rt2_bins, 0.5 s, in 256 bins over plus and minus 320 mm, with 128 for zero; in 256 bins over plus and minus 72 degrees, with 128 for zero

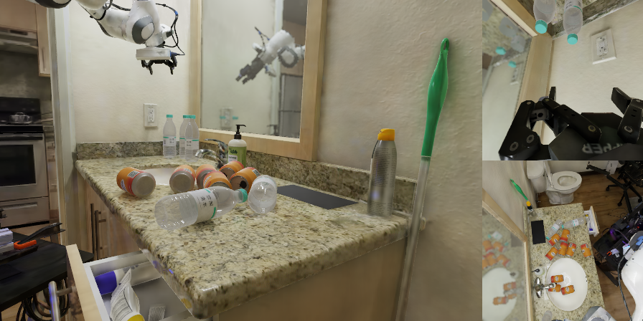R 851 29 393, 68 27 -68, -41 91 -5, 84. Camera -294 -838 211, 92 38 -15, 38 -92 3

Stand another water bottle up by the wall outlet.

0 128 128 128 129 128 128 0
